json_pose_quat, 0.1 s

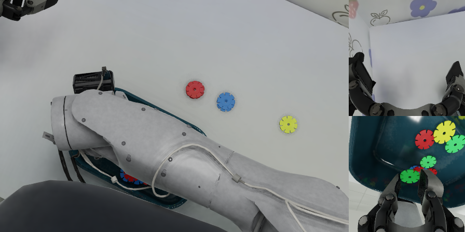R 264 135 68, -3 -3 -100, 49 -87 1, 30. L 460 349 243, 79 -20 -58, -26 -96 -3, 121. Camera 193 -10 1037, 17 7 -98, 37 -93 0
{"right": {"position": [0.264, 0.135, 0.068], "rotation": [0.009, 0.968, 0.251, -0.017], "gripper": 0.030}, "left": {"position": [0.460, 0.349, 0.243], "rotation": [0.050, 0.879, -0.124, 0.458], "gripper": 0.121}}

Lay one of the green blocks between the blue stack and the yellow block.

{"right": {"position": [0.267, 0.137, 0.103], "rotation": [0.000, 0.970, 0.243, -0.025], "gripper": 0.023}}
